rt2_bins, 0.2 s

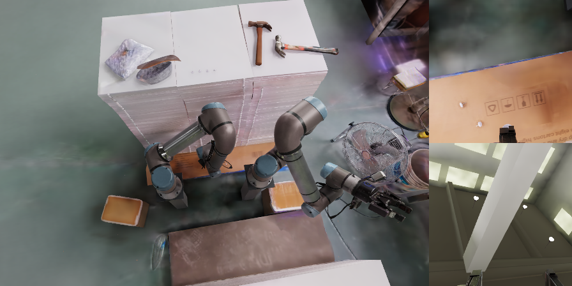R -333 -644 1205, -72 -50 47, 35 -86 -38, 62. L 246 -46 379, 6 6 -100, 18 98 7, 1. Camera -340 44 2097, 38 -5 -92, -12 -99 0

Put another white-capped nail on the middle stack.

0 128 128 128 128 128 128 74 129 124 170 129 126 128 255
